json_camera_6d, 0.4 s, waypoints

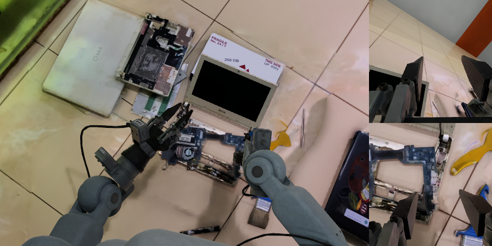R 186 97 1366, 1 -3 100, 100 10 -1, 51. L -2 -34 1173, 68 -70 19, 60 40 -69, 46. Camera 1467, 0 -26 -97
{"right": {"position": [0.186, 0.097, 1.366], "rotation": [0.096, -0.995, -0.033, 0.995, 0.097, -0.008], "gripper": 0.051}, "left": {"position": [-0.002, -0.034, 1.173], "rotation": [-0.413, -0.588, -0.695, 0.601, 0.397, -0.693], "gripper": 0.046}}

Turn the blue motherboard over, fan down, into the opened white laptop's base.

{"right": {"position": [0.176, 0.087, 1.405], "rotation": [0.100, -0.988, 0.117, 0.995, 0.098, -0.025], "gripper": 0.050}, "left": {"position": [0.025, -0.036, 1.148], "rotation": [-0.547, -0.549, -0.632, 0.473, 0.421, -0.774], "gripper": 0.045}}
